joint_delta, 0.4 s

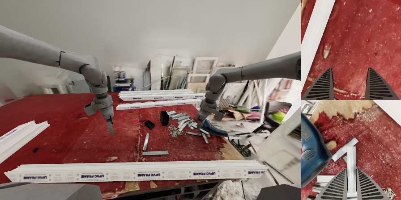R joints 49 -53 -137 -95 -98 63 -22, 358 -346 84, 2 0 -100, -67 75 -1, 22. L joints -69 52 148 -118 109 -59 35, 296 290 152, 0 0 -100, 91 41 0, 91. Base. Camera -104 26 595, 87 1 -49, 1 -100 0

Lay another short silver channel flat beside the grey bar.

R479546522513743528702478 L500500500500500500500501 B500500500
